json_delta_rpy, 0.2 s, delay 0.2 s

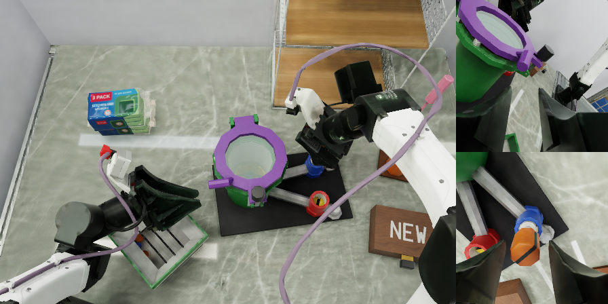R 375 -166 116, 21 42 -88, 90 -44 0, 52. L 231 96 194, 45 -89 13, -71 -27 65, 31. Camera 6 -4 869, 43 5 -90, 5 -100 -3

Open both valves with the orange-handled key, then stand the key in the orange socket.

{"right": {"position": {"x": -0.1, "y": 0.3, "z": 0.0}, "grip": 0.14}}
